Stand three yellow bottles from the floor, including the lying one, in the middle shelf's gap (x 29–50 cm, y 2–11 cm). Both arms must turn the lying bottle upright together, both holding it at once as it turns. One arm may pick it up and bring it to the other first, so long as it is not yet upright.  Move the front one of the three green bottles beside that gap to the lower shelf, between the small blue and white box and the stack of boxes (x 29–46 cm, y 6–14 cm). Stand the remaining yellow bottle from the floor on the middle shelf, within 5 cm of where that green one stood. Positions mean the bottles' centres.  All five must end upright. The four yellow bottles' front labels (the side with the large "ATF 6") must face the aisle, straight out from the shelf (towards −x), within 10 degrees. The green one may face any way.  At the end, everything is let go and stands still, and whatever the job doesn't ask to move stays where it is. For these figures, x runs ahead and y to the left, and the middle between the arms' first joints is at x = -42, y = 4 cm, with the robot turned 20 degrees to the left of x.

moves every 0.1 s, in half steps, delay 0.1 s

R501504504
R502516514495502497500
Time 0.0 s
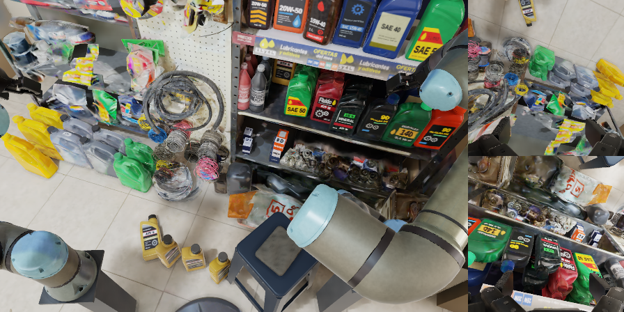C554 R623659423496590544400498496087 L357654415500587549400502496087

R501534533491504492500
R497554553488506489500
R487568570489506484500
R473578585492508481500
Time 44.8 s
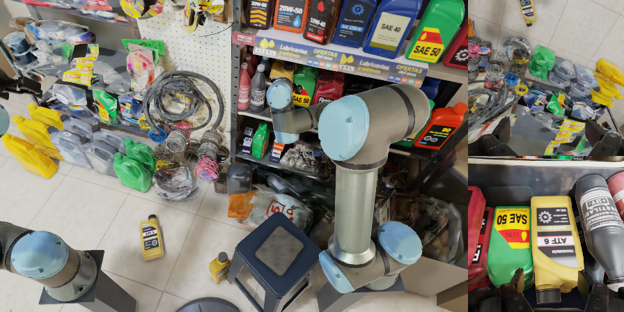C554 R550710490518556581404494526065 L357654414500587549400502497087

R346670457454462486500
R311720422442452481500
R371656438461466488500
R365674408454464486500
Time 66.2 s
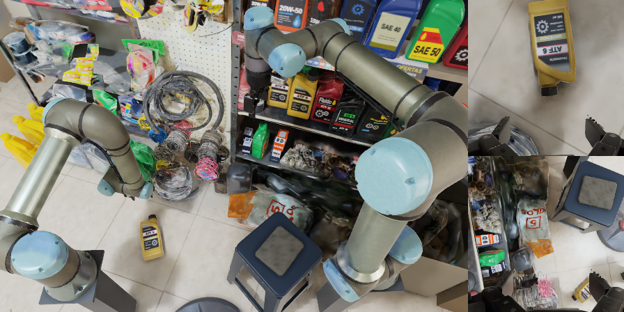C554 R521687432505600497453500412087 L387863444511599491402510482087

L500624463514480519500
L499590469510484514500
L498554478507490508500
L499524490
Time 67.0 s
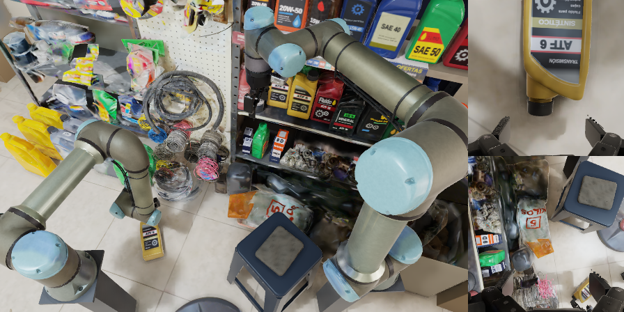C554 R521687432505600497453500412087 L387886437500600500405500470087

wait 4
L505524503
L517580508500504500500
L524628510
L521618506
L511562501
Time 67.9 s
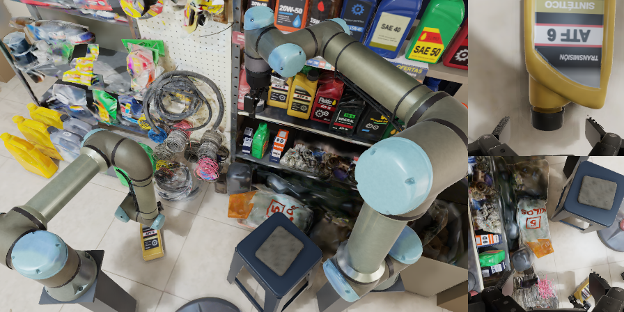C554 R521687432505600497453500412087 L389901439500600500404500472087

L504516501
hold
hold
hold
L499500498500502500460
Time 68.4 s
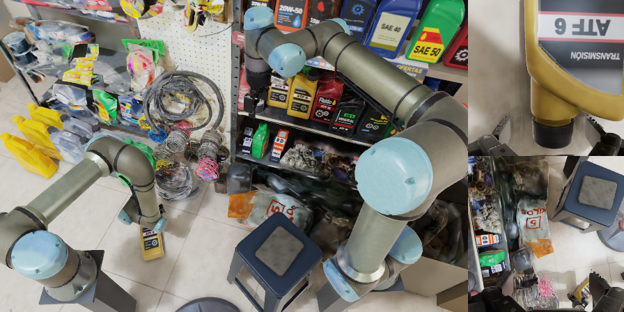C554 R521687432505600497453500412087 L390906439500600500404500472087

L499498498500504500460
L501498498500504500460
L501498498500500500460
L502498501502500499460
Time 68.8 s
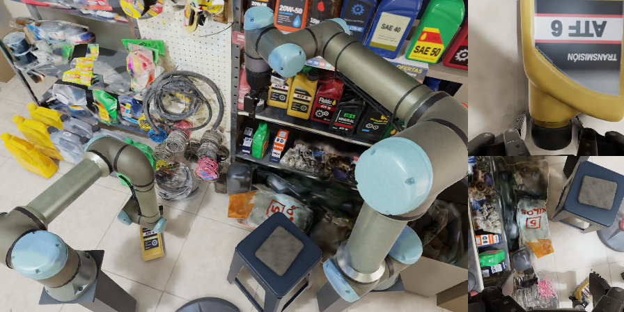C554 R521687432505600497453500412087 L390906438499600500404499474049

L501498502502500499460
L501498502500500500460
L500500500500500500460
L499488502505496490490
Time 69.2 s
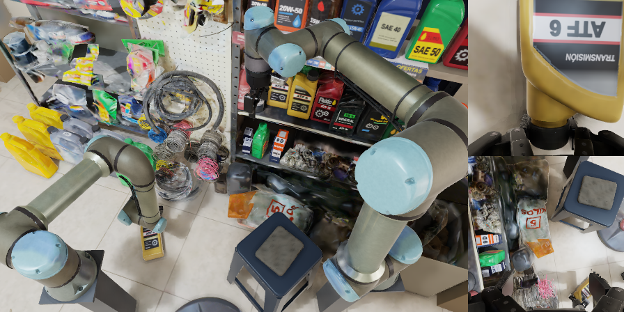C554 R521687432505600497453500412087 L390906438500600500404500473044

L500474506512494478490
L496474501512492476490
L499472502514492477490
L497472503515490479490
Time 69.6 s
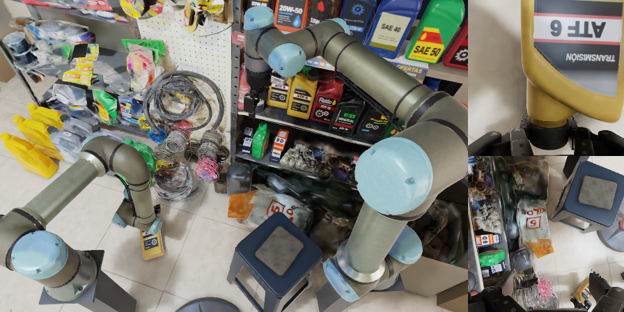C554 R521687432505600497453500412087 L390902439511599507405512471044

L496474499515490479490
L496474501515490479490
L498472499519490478490
L498474499517490480490
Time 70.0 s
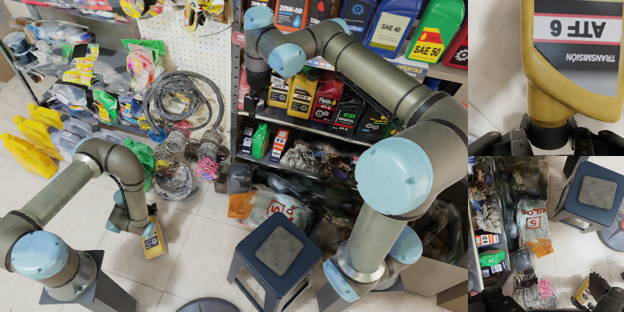C554 R521687432505600497453500412087 L390897440523596517410528467044

L498474499517490480490
L498472499519490480490
L498474499518490482490
L498474499518490482490
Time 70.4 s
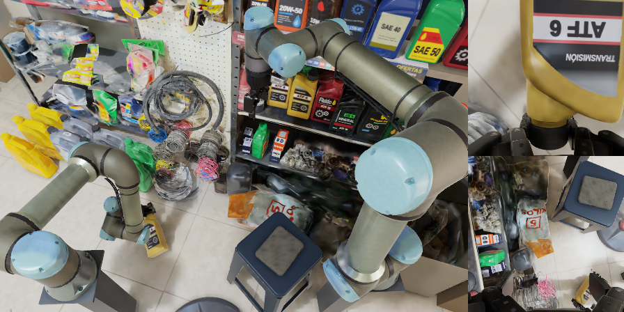C554 R521687432505600497453500412087 L389892440534589531416543466044

L498472499520490482490
L498474499518492484490
L499474498520492484490
L498472499522490481490
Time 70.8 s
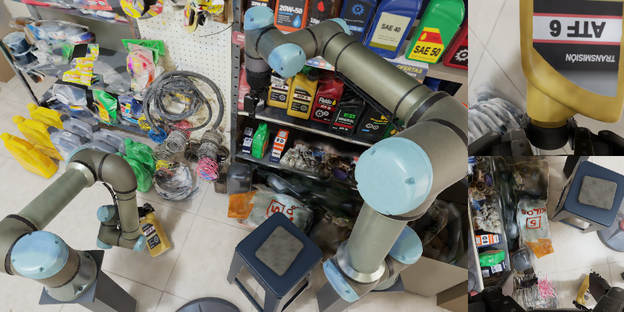C554 R521687432505600497453500412087 L389887440540581543423555467044

L498476499520490484490
L498476499520492484490
L499474498524492483490
L499476498520492484490
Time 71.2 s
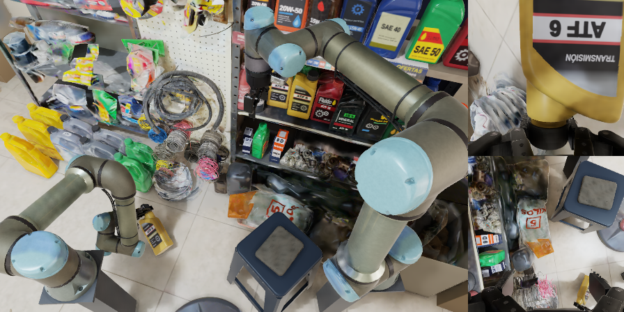C554 R521687432505600497453500412087 L389882440546570555432567472044

L499476498521492486490
L498472499524490483490
L498476499523492485490
L499476496521492486490
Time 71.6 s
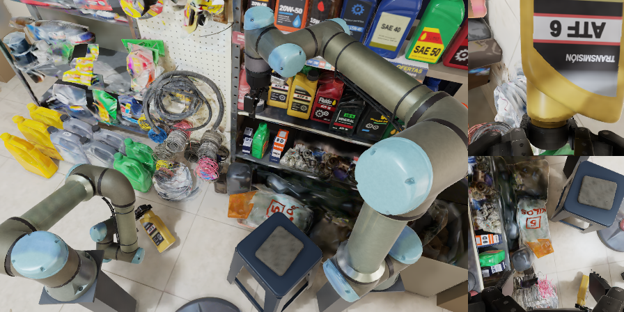C554 R521687432505600497453500412087 L389877440549555567441578479044

L499472496525492484490
L499476496521494486490
L499476496523494485490
L499472496525494484490
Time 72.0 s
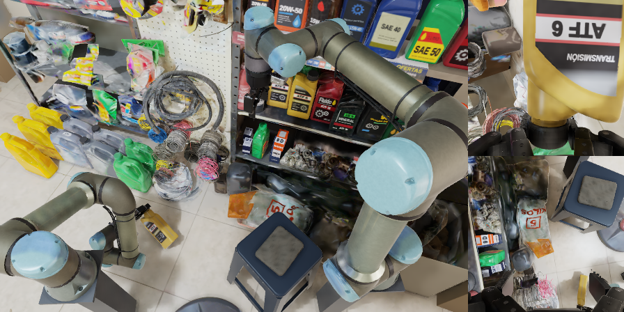C554 R521687432505600497453500412087 L389873439550541576449585488044

L499474498523492487490
L499476496521494488490
L499474496527494484490
L499476496523496485490
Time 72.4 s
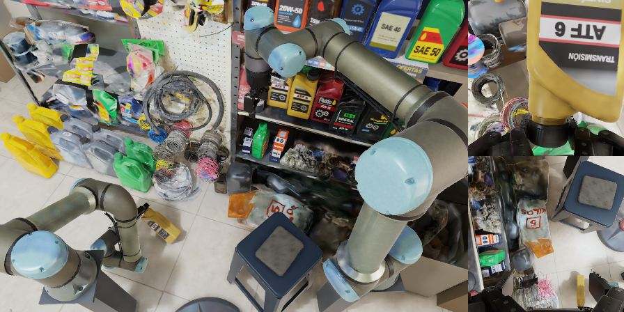C554 R521687432505600497453500412087 L388868439550525583456590499044

L501480498510498493490
L502478499
L501480502
L501488502
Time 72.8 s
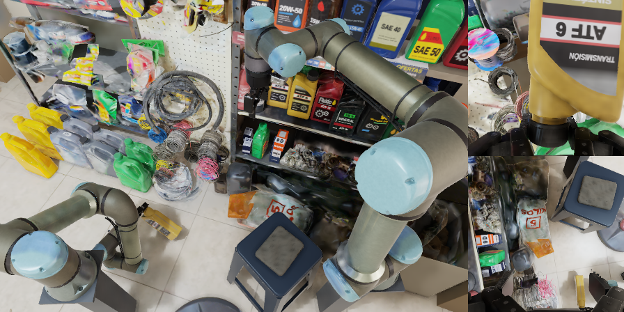C554 R521687432505600497453500412087 L388865438549517585460592505044

hold
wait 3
L509488508
L535456527501504496490
L575408551502508491490
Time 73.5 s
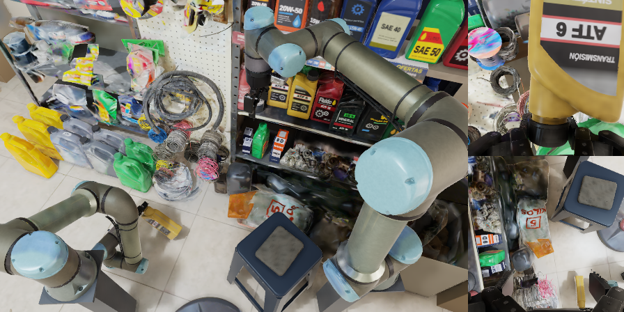C554 R521687432505600497453500412087 L389863439550517585461592505044

L617358566502512487490
L650316563503516482490
L670286546502518479490
L678268523500520477490
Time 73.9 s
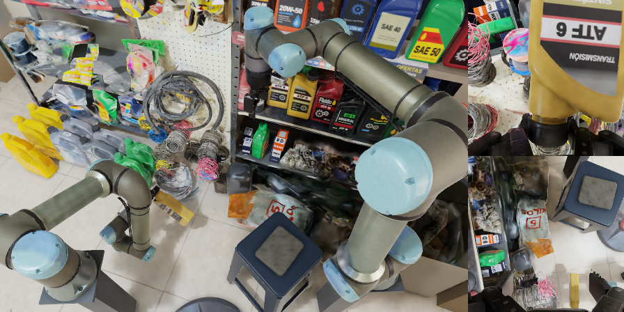C554 R521687432505600497453500412087 L411836450557511581469595509044

L672264496498520478490
L653272474498520478490
L626300459498516480490
L592342459497512484490
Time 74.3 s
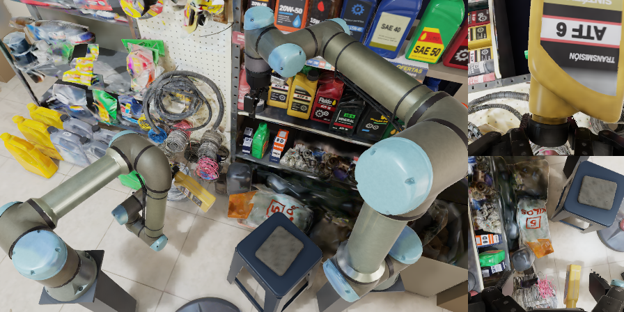C554 R521687432505600497453500412087 L441795449568503573484598511044

L556400469499508490490
L523456485498504494490
L505490496
hold
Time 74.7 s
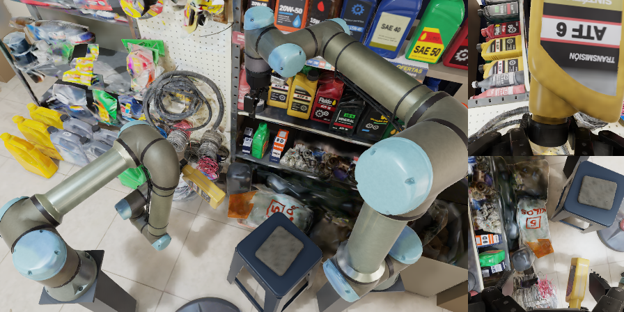C554 R521687432505600497453500412087 L450778444572499570491599510044

hold
hold
L509490508
L534466525498496499490
L572428548495492497490
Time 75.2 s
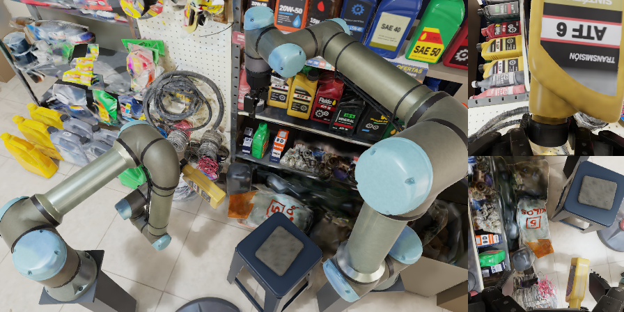C554 R521687432505600497453500412087 L451777445571500570491599510044

L609390558493488496490
L627356557492486494490
L636332544490484495490
L630314525490482493490
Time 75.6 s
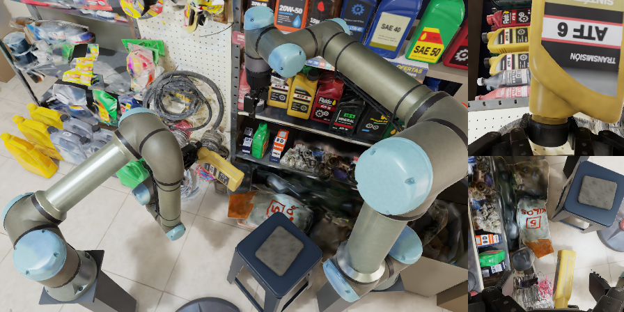C554 R521687432505600497453500412087 L470757454566501575493600504044

L618310503490482495490
L596318485492484494490
L571338473494486495490
L548372471496490495490
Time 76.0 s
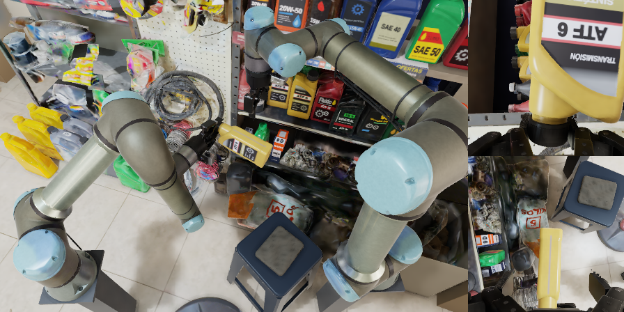C554 R521687432505600497453500412087 L491723455557504582496600498044

L527418480497494497490
L510466491
L503492497
hold
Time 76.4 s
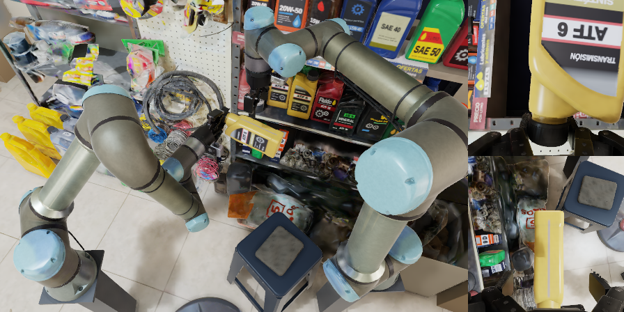C554 R521687432505600497453500412087 L495710452554504584498600496044

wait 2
R501516502501500502500
R501558504502502506500
R502606501505502509500
R507634496505502511500
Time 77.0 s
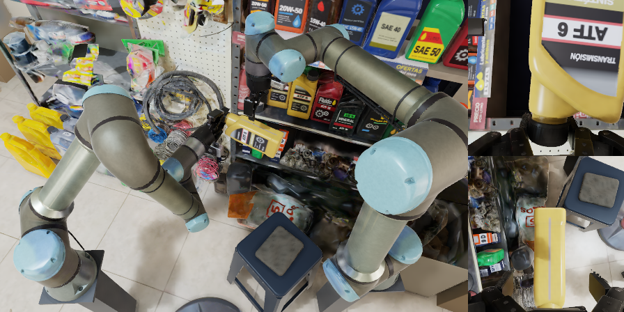C554 R521694433503600498452500412087 L495710451555504584498600496044

R509626489505502509500
R509588489504502507500
R507540494
R504512499
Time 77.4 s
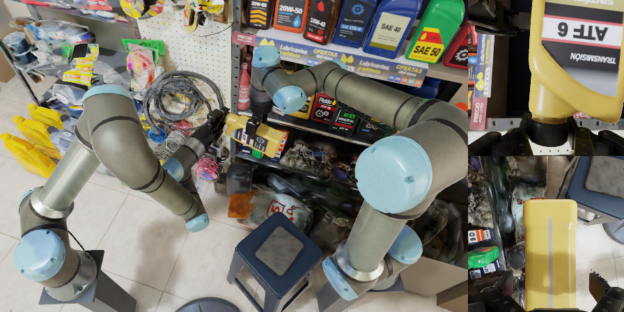C554 R522714431498600501451500413087 L495710451555504584498600496044

hold
hold
hold
R500498500500500500460
R500498500500500500460
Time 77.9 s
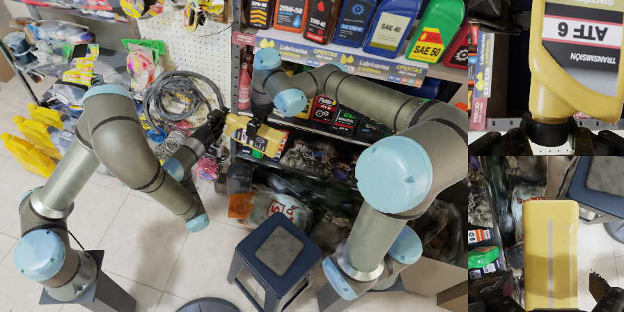C554 R522715431497600501451500413087 L495710451555504584498600496044

R500498500500500500460
R501498502500500500460
R500498500500500500460
R500498500500500500460
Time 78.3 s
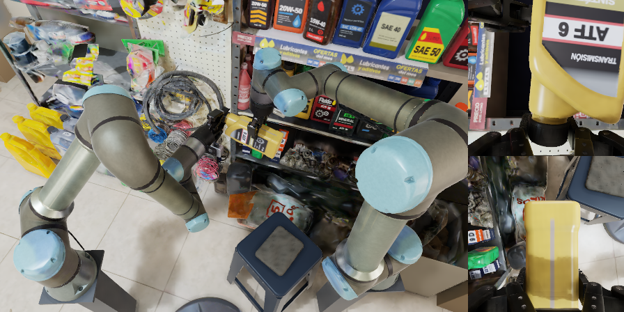C554 R523714431497600501451500413056 L495710451554504584498600496045

R500498500500500500460
hold
R498508501508500512490 L500490500508500514490
R494516502516502527490 L500482500517502528490
R493522504521502538490 L502474499524502539490
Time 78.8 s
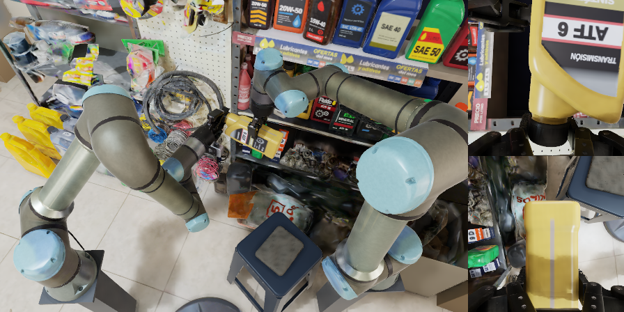C554 R522715431493600504451500413055 L495709452554504584494600499045

R492522502521502538490 L504476499524502539490
R493522504523502535490 L506476498524502539490
R491522505523502535490 L508478498524502539490
R490520507523502535490 L507478496524502539490
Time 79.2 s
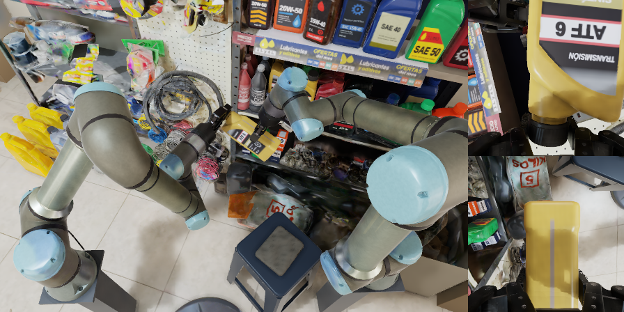C554 R521719432471594518450501414055 L496704451555505584470594514044

R489520505523502537490 L509478495524502539490
R487516506523502535490 L509478495522502539490
R486518508521502536490 L509480495522502541490
R484518509521502536490 L511482495522502539490
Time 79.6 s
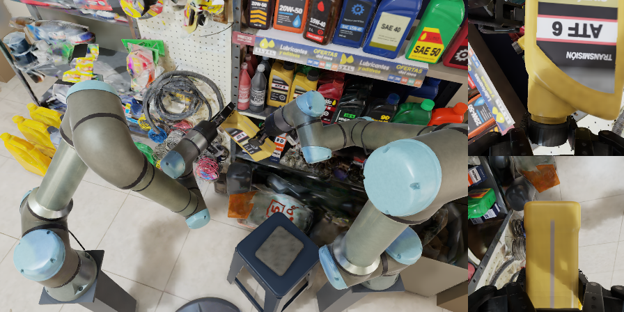C554 R518722433451581531449502414055 L498700450555506584449581528044

R483518507521502538490 L512482492524502539490
R484516509521502538490 L514484492524502539490
R484514509521502536490 L514484492524502541490
R482514509521502536490 L516486491522502539490
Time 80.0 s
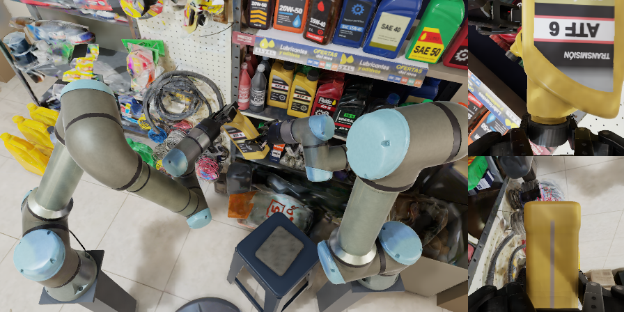C554 R515725435434562542447501415055 L501697449554507584432562539044

R482512509521502536490 L518488491522502539490
R490510507513502523490 L511492495514502525490
R491508505512502521490 L511494495513502523490
R490506507512502521490 L511492495515502523490
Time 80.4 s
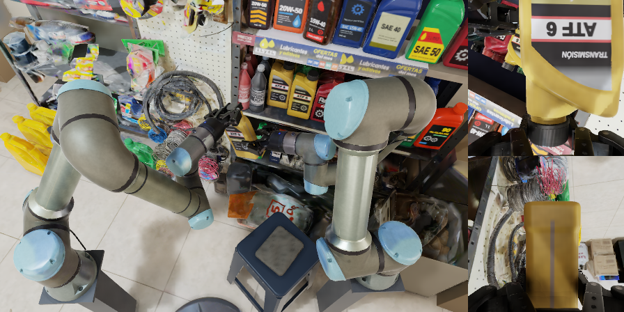C554 R512727437424544549446501416055 L504695447554508584422541547044

R488506508515502523490 L510494493516500527490
R488504508512500519490 L510494493515500523490
R489504505512502519490 L508496493512500521490
R488504508512500521490 L511496495513502523490
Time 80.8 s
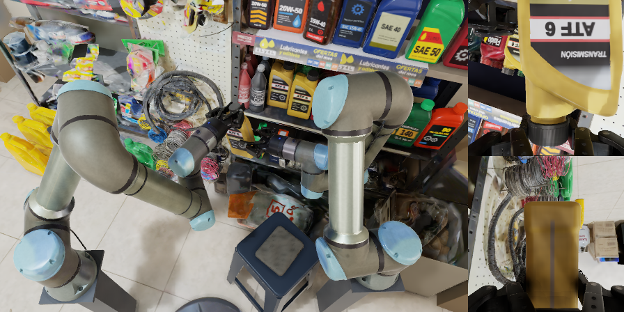C554 R510727438420529553445501416055 L506694446553508584417525550044

R491504505509502516490 L509500495510500520490
R491502505508500514490 L507498496509500518490
R492502502508502514490 L507498496509500516490
R493502504508500514490 L507500496509502516490
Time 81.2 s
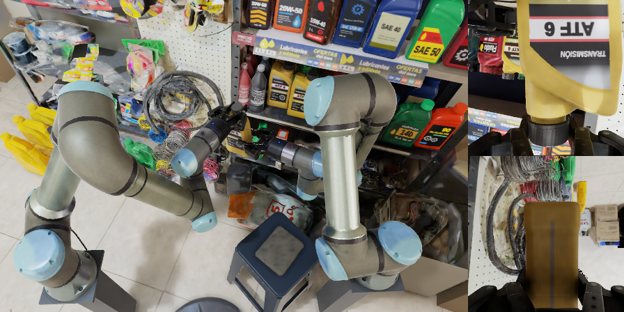C554 R509727439418516555445500417055 L508693445553508584415512552044

R493502504508500512490 L505500496508500514490
R492502502505500511490 L506500498508500512490
R494502502505502509490 L504500499507500510490
R498492501 L502490499504500507490
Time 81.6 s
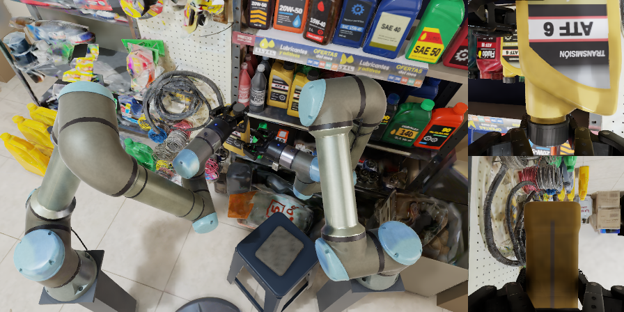C554 R507727440417507556444500417055 L509693444553508585415502553044

R499480498 L500480500
R499482498 L498482501
R500492500 L498490501
hold
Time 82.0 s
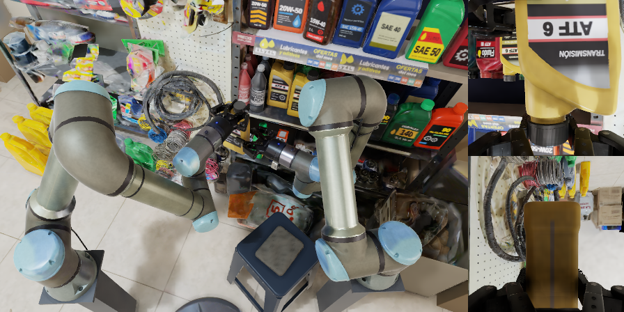C554 R507725440417506556444500417055 L509690444553509585415500553044

hold
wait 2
R499500498500500500532
R499500498500500500532
R500500500500500500532
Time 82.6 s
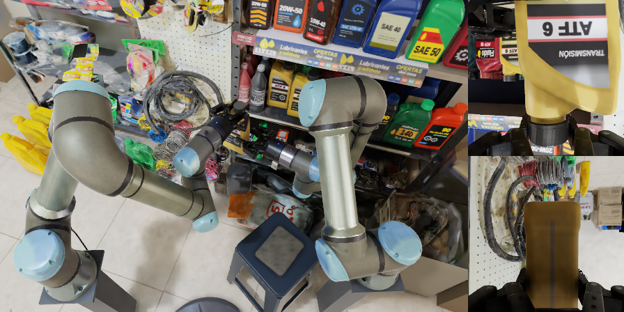C554 R507725440417506556444500417059 L509690444552509585415500553044

R500500500500500500524
R500500500500500500511
hold
hold
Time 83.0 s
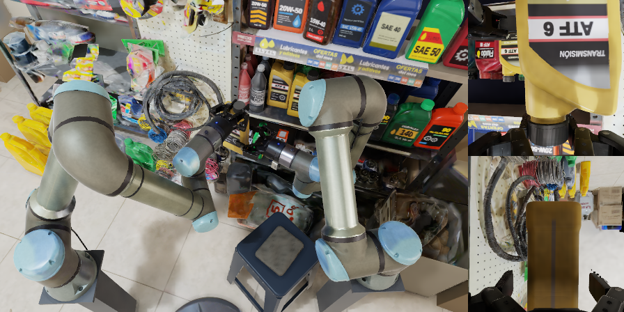C554 R507725440417506556444500417087 L509690444552509585415500553044

hold
R503508497
R511526495501500504500
R521552488500500508500
R531574478501498512500
R536588465501498512500
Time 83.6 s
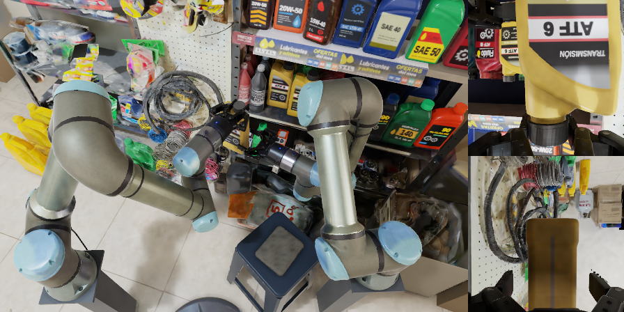C554 R509730438417503556444499417087 L509690444552509585415500553044

R538598451501498512500
R537596441501500512500
R532588439501500510500
R524568445502498508500
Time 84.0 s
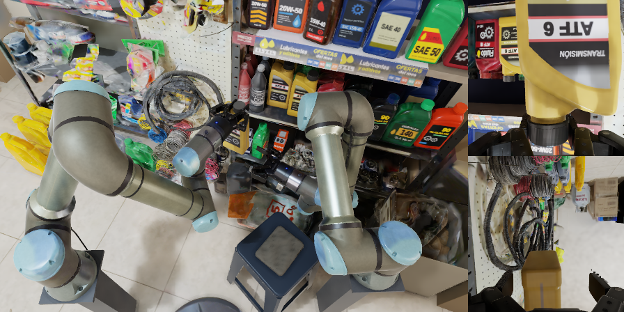C554 R516747429417495555445496417087 L509690444552509585415500553044

R514544463
R508520483
R503506495
hold
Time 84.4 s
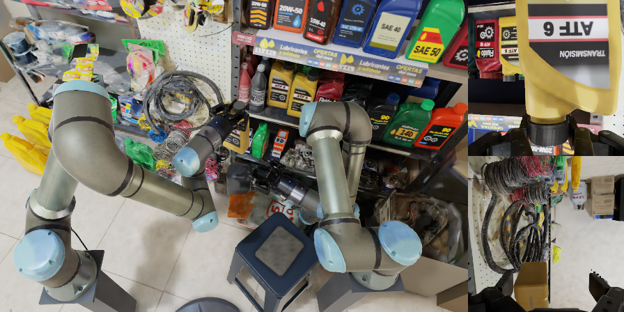C554 R518754423416493554446495416087 L509690444552509585415500553044

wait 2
L508502506
L527506521500494500490
L552512541501488502490
L574520560501482504490
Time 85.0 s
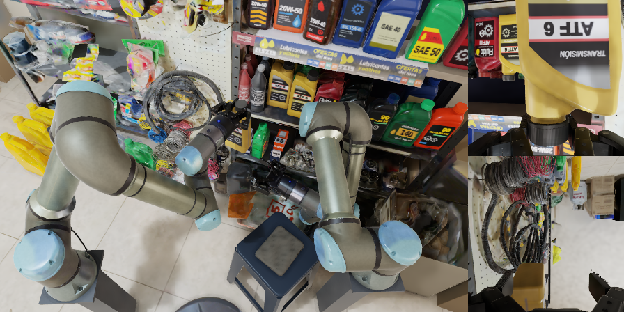C554 R518754423416493554446495416087 L512690446551508586414500551044

L588526572501480504490
L592530581503476503490
L589532582503476503490
L581534576503476503490
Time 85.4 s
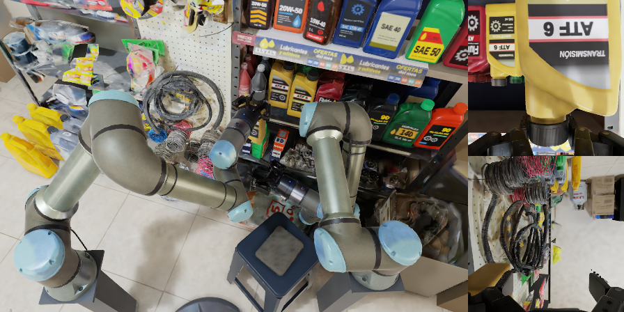C554 R518754423416493554446495416087 L527693459539508592408498539044

L568534570501478504490
L554532557501480504490
L538526545501484504490
L520520527501488502490
